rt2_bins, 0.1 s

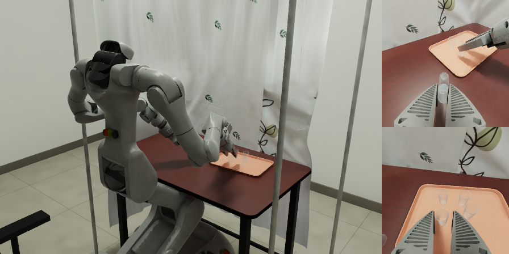R 630 -102 53, 69 12 -71, 18 -98 1, 43. L 531 65 55, 57 -40 -71, -57 -82 0, 25. Camera -930 -1144 890, 72 61 -34, 65 -76 0

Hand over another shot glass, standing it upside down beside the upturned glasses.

0 128 128 127 128 128 128 164 128 128 127 128 128 128 205
